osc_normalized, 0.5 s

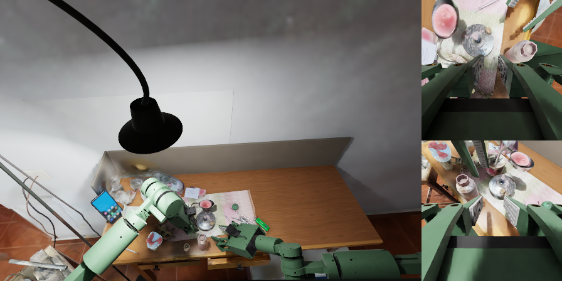R 420 -23 83, 41 51 -76, 79 -61 1, 42. L 452 75 83, 8 -28 -96, -97 -26 0, 29. Base. Camera 111 -1 903, 71 0 -70, -1 -100 -1

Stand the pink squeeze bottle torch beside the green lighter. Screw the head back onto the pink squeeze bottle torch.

[-0.153, 0.037, -0.013, 0.197, -0.143, -0.022, -0.20, -0.125, 0.075, -0.021, 0.162, 0.027, -0.128, 0.19, 0.000, 0.000, 0.000]
